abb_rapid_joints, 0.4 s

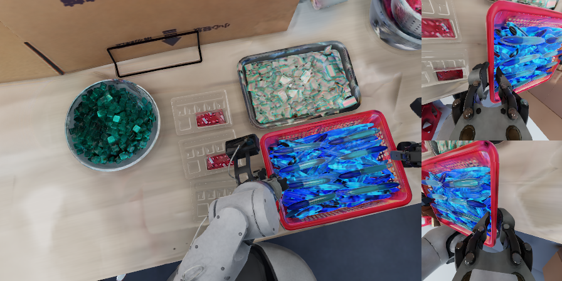R joints -123 -32 121 -106 -3 -2 68, 285 -410 112, 26 40 -88, -2 -91 -42, 14. L joints 80 -98 -44 -105 78 46 -78, 292 -116 110, 25 -41 -88, -1 -91 42, 14. Camera 237 39 926, 21 -5 -98, -22 -98 0
T_ROB_R: MoveAbsJ [-123.4,-32.1,121.2,-106.4,-3.5,-2.2,68.3], vmax, fine, tool0;
T_ROB_R: g_MoveTo 13.9;
T_ROB_L: MoveAbsJ [79.5,-97.8,-43.9,-104.5,77.9,46.4,-77.5], vmax, fine, tool0;
T_ROB_L: g_MoveTo 13.7;

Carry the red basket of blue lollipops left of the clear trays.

T_ROB_R: MoveAbsJ [-123.9,-32.6,120.9,-110.0,-3.8,0.8,67.9], vmax, fine, tool0;
T_ROB_R: g_MoveTo 0.0;
T_ROB_L: MoveAbsJ [80.3,-95.1,-44.9,-108.5,77.5,45.9,-79.3], vmax, fine, tool0;
T_ROB_L: g_MoveTo 0.0;
